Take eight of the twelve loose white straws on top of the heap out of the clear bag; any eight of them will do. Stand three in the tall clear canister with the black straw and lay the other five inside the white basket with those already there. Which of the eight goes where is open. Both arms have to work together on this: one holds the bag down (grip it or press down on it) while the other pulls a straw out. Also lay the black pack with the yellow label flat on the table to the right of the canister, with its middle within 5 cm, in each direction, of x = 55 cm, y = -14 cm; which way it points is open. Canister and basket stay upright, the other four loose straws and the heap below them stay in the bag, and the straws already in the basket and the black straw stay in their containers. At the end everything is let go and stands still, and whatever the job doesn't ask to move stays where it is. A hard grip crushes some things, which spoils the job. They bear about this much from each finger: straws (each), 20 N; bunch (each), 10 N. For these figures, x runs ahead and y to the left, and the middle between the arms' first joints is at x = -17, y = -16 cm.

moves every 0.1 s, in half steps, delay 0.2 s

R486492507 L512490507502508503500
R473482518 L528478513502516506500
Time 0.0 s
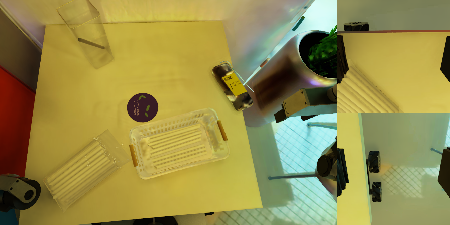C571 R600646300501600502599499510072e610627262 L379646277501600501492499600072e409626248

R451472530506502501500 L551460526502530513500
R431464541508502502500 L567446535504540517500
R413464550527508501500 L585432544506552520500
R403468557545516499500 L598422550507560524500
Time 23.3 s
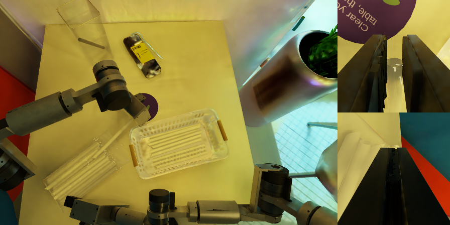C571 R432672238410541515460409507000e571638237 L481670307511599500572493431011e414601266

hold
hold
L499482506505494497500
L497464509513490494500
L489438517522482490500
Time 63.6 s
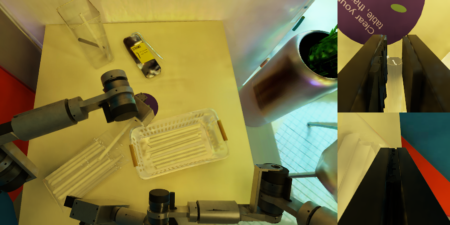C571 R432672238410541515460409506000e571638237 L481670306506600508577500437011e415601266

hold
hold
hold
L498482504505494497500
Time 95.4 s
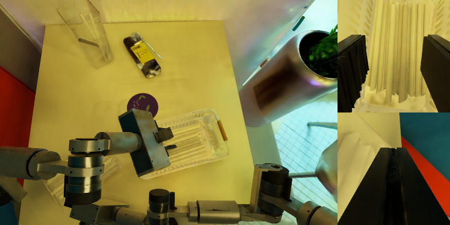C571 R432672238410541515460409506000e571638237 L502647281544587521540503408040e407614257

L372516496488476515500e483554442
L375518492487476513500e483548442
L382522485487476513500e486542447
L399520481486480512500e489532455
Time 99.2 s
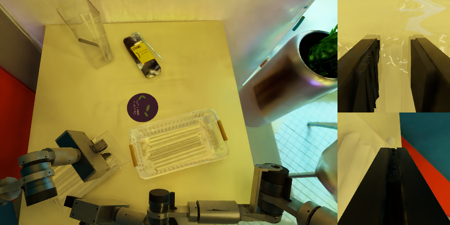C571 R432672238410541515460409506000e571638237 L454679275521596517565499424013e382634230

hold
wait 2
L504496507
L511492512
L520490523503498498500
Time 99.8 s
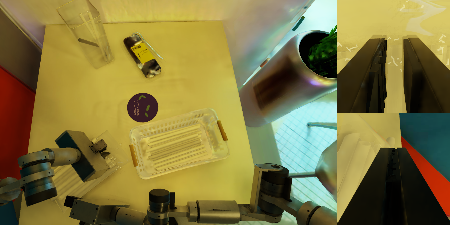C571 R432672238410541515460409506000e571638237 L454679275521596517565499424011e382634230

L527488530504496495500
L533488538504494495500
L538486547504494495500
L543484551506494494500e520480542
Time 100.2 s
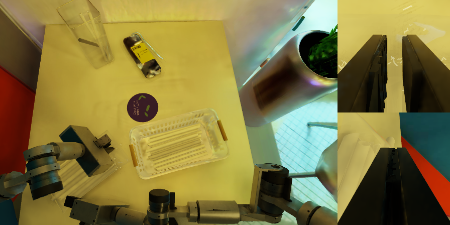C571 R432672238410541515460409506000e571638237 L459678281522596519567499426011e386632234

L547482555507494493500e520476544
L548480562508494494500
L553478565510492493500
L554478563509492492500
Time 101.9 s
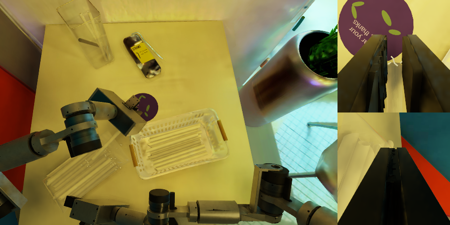C571 R432672238410541515460409506000e571638237 L483657306527592528574499433011e405616256

L599442480502526499500
L614472472504530495500
L616486468502532496500e559448513
L616486468502534496500e558438514
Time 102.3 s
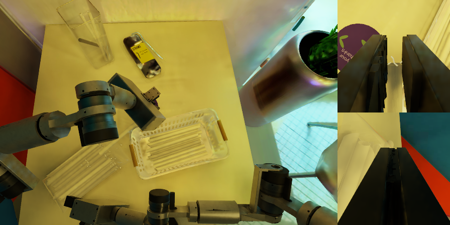C571 R432672238410541515460409506000e571638237 L501646303531592523562499421011e417603264

L612486473505532497500
L614488470504532495500
L603514470502530496500
L588542473503524498500e551432497
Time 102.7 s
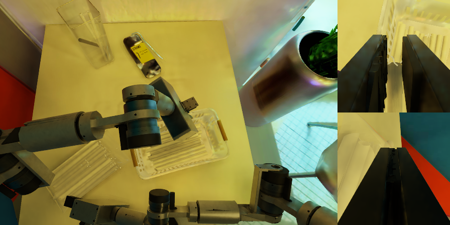C571 R432672238410541515460409506000e571638237 L526643296540590516540499409011e430593264

L542572487503512501500
L500592500
L491598497
L491588497
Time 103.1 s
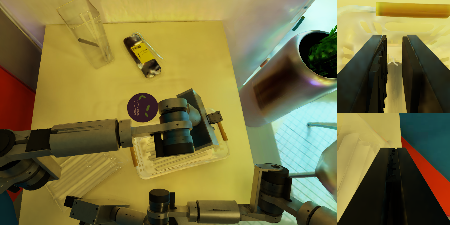C571 R432672238410541515460409506000e571638237 L538657293543589513531499405011e438587262

L493566500
L496546501
L498522501
L497506499
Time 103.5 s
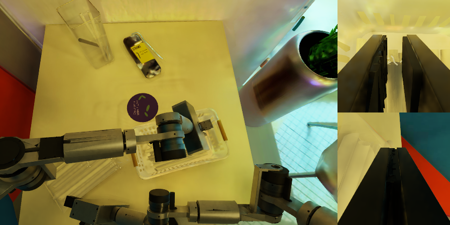C571 R432672238410541515460409506000e571638237 L537672292542590513531499405011e438590260

hold
hold
hold
hold
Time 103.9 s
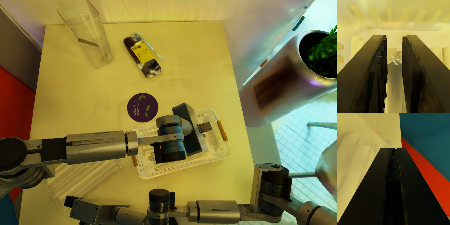C571 R432672238410541515460409506000e571638237 L537672291542590512530499405011e439589260

L500500500500502500512
L501500502500502500512
hold
hold
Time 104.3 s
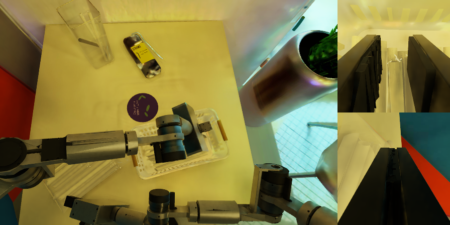C571 R432672238410541515460409506000e571638237 L536673292542590512530499405023e439589260

hold
hold
L497484499
L496468498
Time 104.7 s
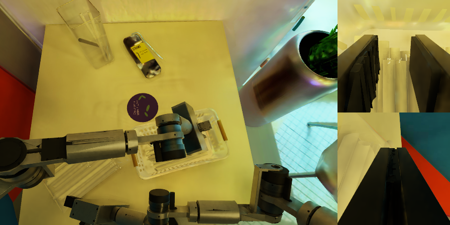C571 R432672238410541515460409506000e571638237 L536673292542590512530499405023e438589261

L487446502
L478428503
L451424516
L426428525e413452553
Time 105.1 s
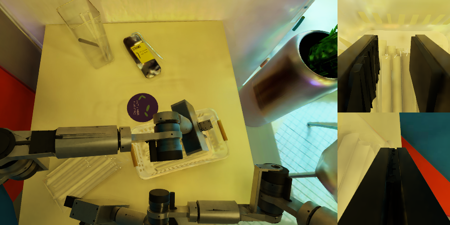C571 R432672238410541515460409506000e571638237 L534662291542590512529499404023e432584266

L413434532e404456547
L411436533
L421444529502498499517
L430452525502498499517
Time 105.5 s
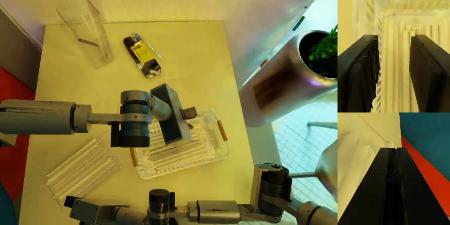C571 R432672238410541515460409506000e571638237 L517648296542590512529500404023e416576274

L452466518
L467478512
L484490506
L495496503
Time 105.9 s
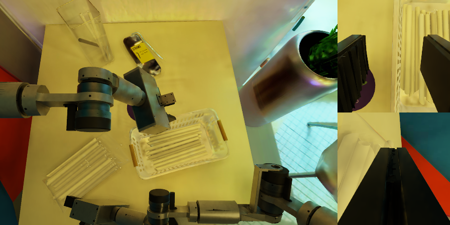C571 R432672238410541515460409506000e571638237 L506640300543590513530500404040e405572277

hold
hold
L498506494498502501500e502506499
L492518474498506504500e502524496
L484532451497508509500e502548492
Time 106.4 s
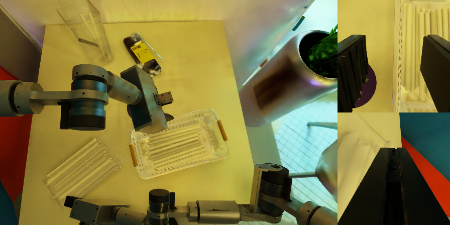C571 R432672238410541515460409506000e571638237 L505640300543590513529500404040e403574277

L481542431496508512500e503570483
L475542423498508511500e501588476
L469536425499504510500e498602465
L465526432500498507500e498608453
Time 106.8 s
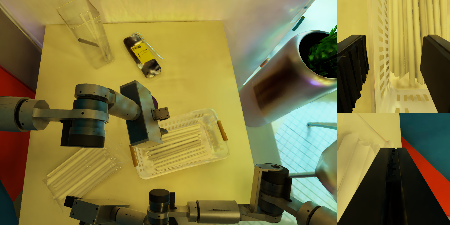C571 R432672238410541515460409506000e571638237 L500647288535593510523501403040e403586273

L457516442499492503500e496612443
L445508457500482500500e492610431
L432504471498474501500e494604422
L422504480496468501500e498592417
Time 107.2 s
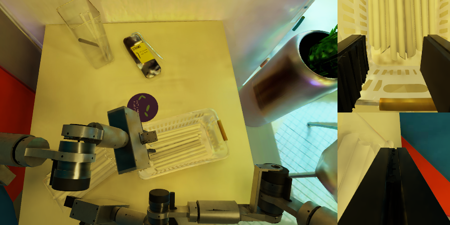C571 R432672238410541515460409506000e571638237 L489651277530594514530504405040e403608262

L415506484493462500500e497580416
L412510484491460501500e498566422
L420512481491464504500e498550432
L436512483492472503500e501536447
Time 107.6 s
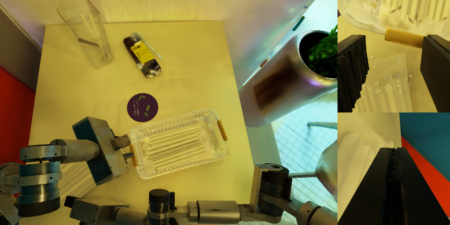C571 R432672238410541515460409506000e571638237 L471652274524595518554502416040e402625247

L463508488496484501500e499522467
L486504493497494499500e499508488
hold
hold
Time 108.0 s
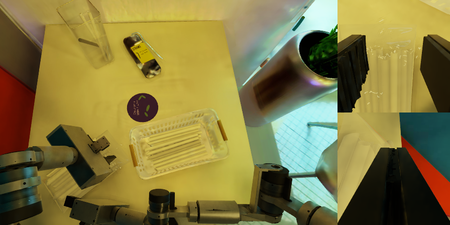C571 R432672238410541515460409506000e571638237 L462653272520596517565500424040e402631239

hold
hold
L502516503500500500480
L506532506500500500480
L507556507498500501494e462500501
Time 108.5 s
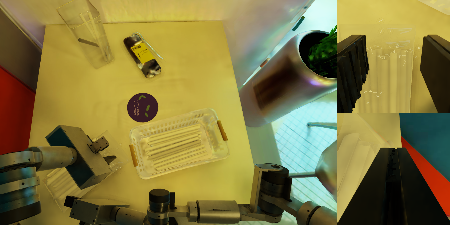C571 R432672238410541515460409506000e571638237 L463654272521596517565499424026e400631238

L509574511e453500502
L503580512
L507578510
L499558503
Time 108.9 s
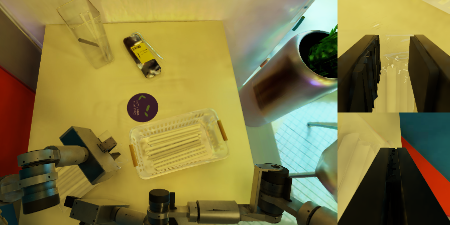C571 R432672238410541515460409506000e571638237 L465668274521596517565499424021e394632237

L492540496e471498500
L490526492e470494506
L484518491
L491508494
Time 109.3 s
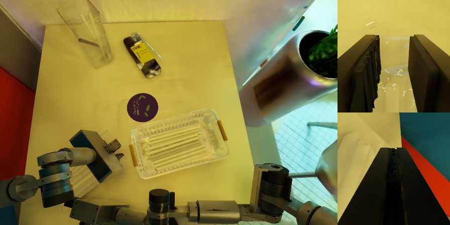C571 R432672238410541515460409506000e571638237 L464677274521596517565499424021e390633235

L496502498
hold
hold
L495502496
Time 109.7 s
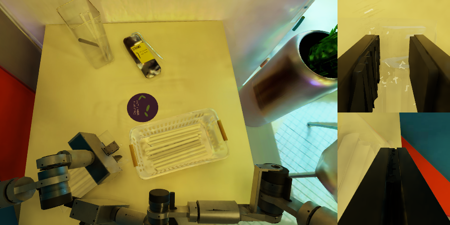C571 R432672238410541515460409506000e571638237 L463678273521596516565499424021e388633234

L493502493
L489502491
L489500491
L489500491
L490500492e484496501
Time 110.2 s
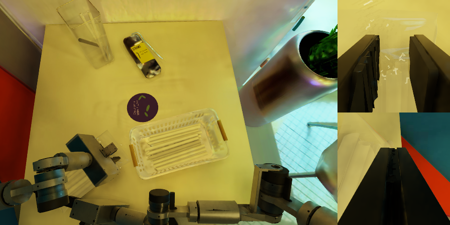C571 R432672238410541515460409506000e571638237 L462678272521596517565499424021e386633233

L494504494e486496504
L497508499
L500506500
hold
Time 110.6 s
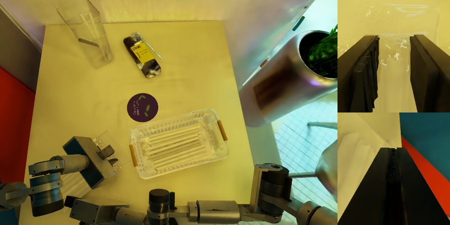C571 R432672238410541515460409506000e571638237 L460679271521596517565499424021e384633233

L500500500500500500489
L500500500500500500489
hold
hold
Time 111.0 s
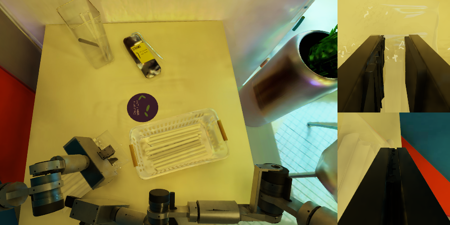C571 R432672238410541515460409506000e571638237 L460679270521596517565499424012e384633233

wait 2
L502496506
L506492513501498497500
L514488524501494494500
L519488533502494492500
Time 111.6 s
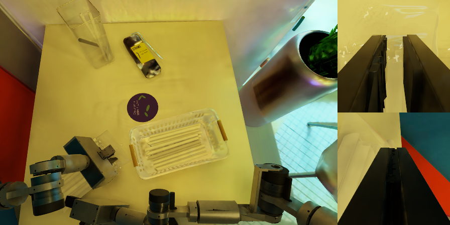C571 R432672238410541515460409506000e571638237 L461679271521596517566499425011e385632234

L525484541501492490500
L527484547501490490500
L529480555503488486500
L530478559504486485500
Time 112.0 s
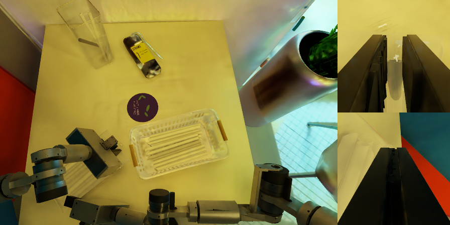C571 R432672238410541515460409506000e571638237 L465676280526595519570495429011e387631236

L530474567506482487500e508484531
L532472573508480487500e511480534
L533474572511482491500
L536478565509486492500
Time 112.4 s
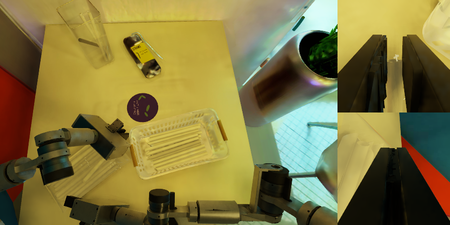C571 R432672238410541515460409506000e571638237 L472671294534590527578489438011e390629241

L531482547507492493500
L521486532507494496500
L510494515e499488517
L503498505e493488514
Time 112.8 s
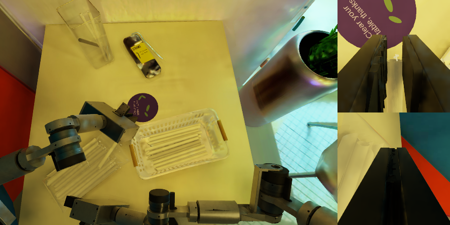C571 R432672238410541515460409506000e571638237 L478668304535587535582489444011e393627245

hold
hold
hold
hold
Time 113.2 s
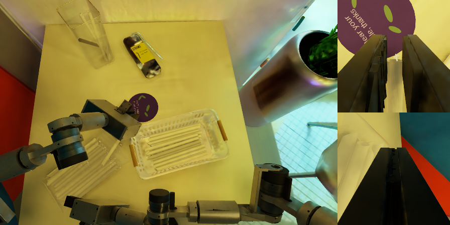C571 R432672238410541515460409506000e571638237 L479667305536587535582489444011e395624248

L502482499498498504500
L504464499497498509500
L514432503496500515500
L518410502493500519500e556426573
L559414494499514513500e564418568
L588428487501526509500
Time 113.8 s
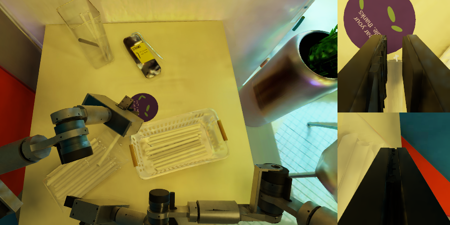C571 R432672238410541515460409506000e571638237 L480655305525592531584495446011e403617255

L606456475502534503500
L617476470503540498500
L618488467502540496500e554446517
L618488467504540495500e554438517
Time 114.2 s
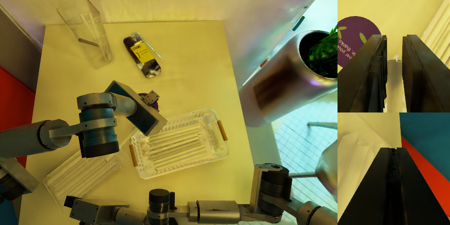C571 R432672238410541515460409506000e571638237 L501646300529592526568499427011e417604263

L611488472506540498500
L614488470503540498500
L603514470502536496500
L589540472502530496500e550442496
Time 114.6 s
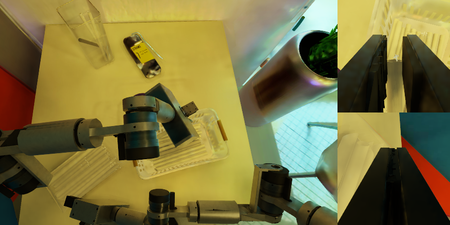C571 R432672238410541515460409506000e571638237 L526643294539590517543499410011e429594264

L544574483502516499500
L504592502504504502500
L492600496
L491588497
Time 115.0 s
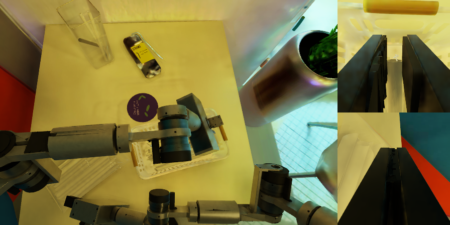C571 R432672238410541515460409506000e571638237 L538657290543589513530499405011e437589262

L493566500
L497546499
L500522500
L498506501
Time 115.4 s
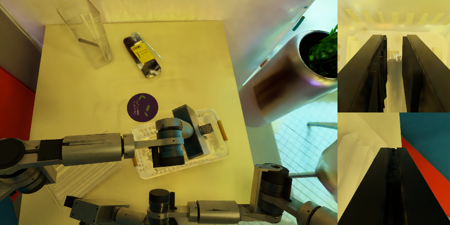C571 R432672238410541515460409506000e571638237 L537672289543590512530499405011e437592260

hold
hold
hold
L500500500500502500512
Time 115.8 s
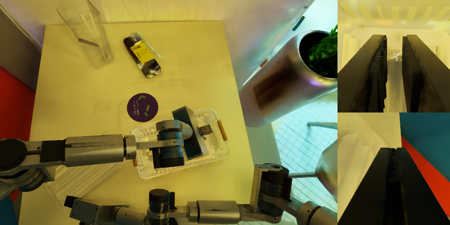C571 R432672238410541515460409506000e571638237 L537673289542590513530499405011e438591260

L500500500500502500512
hold
hold
hold
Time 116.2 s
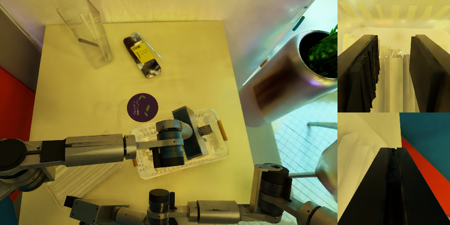C571 R432672238410541515460409506000e571638237 L537673289542590513529500404023e438591260

hold
R497492499 L497484499
R496482501 L494468499
R500476500 L489442498
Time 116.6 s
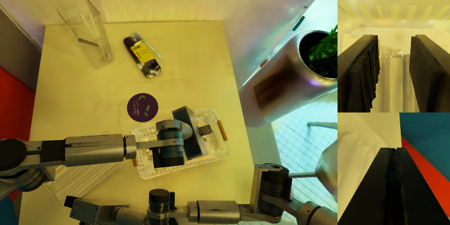C571 R432672238410541515459409507000e571638238 L537672288543590512529499404023e437590261

R503472501 L483424497
R518462498 L469410494e455440544
R534456494 L457402490e445434547
R533466495 L436408494501496504540
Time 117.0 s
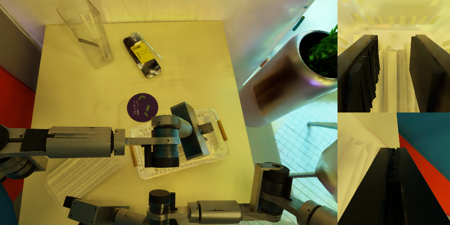C571 R434666238411542516458409507000e572638239 L533656286543589512529498404023e430583267

R524474496e518500519 L426416494499494506540
R512486499e506496520 L415428494497492509524
R501494502 L407436497494490513509
L415446499496490512500
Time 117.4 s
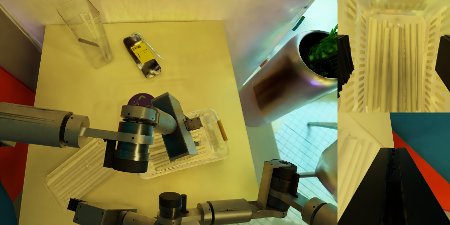C571 R439661236411542515458409507000e576639240 L517639285537592512533499406070e419572274

L427456498498492511500
L447468499497494507500
L467478501498496504500
L484490501e494504502
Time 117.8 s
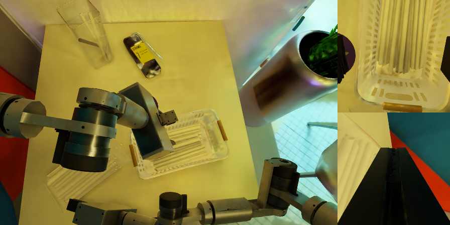C571 R439660237411542515458409507000e576638241 L501630284529595511539499408072e410566277

L496496501e500508500
hold
hold
hold
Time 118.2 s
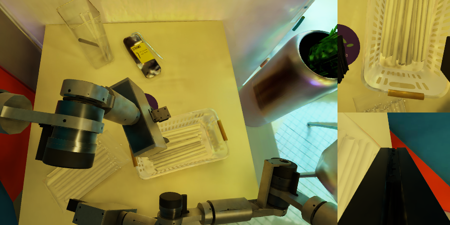C571 R439660237411542515458409507000e576638241 L499628285528595512540500408072e408565278

R506480498
R512460497
R513452498499500503540
R513454498500500500540
R507474500500500500540e496492519
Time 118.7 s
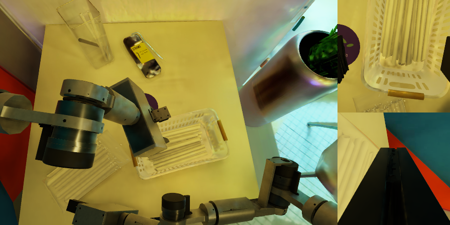C571 R441654236411542515459409508022e576638242 L499628285528595512540500408072e408565278

R501492502501500502532e498494516
R501500502502500499515
hold
hold
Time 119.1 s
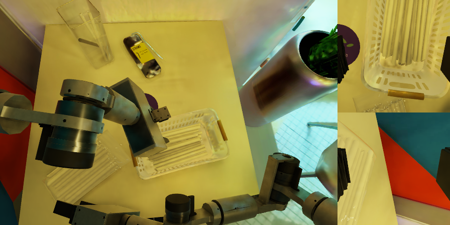C571 R442651236411543516458409508071e576637245 L499628285528595512540500408072e408565278

hold
hold
hold
hold
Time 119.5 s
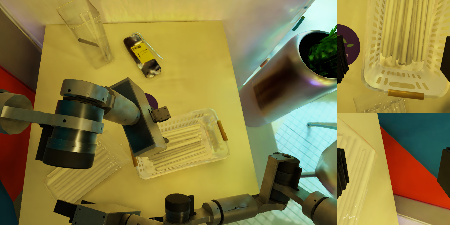C571 R442651236411543516458410508071e576637245 L499628285528595512540500408072e408565278

hold
hold
hold
hold
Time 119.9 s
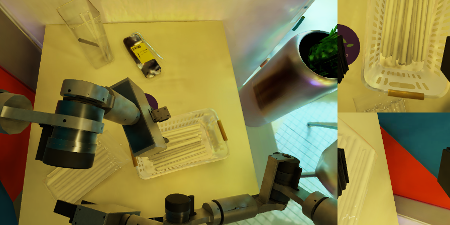C571 R442651236411543516458410508071e576637245 L499628285528595512540500408072e408565278

hold
hold
hold
hold
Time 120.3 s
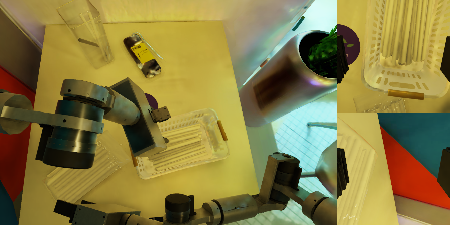C571 R442651236411543516458410508071e576637245 L499628285528595512540500408072e408565278

done
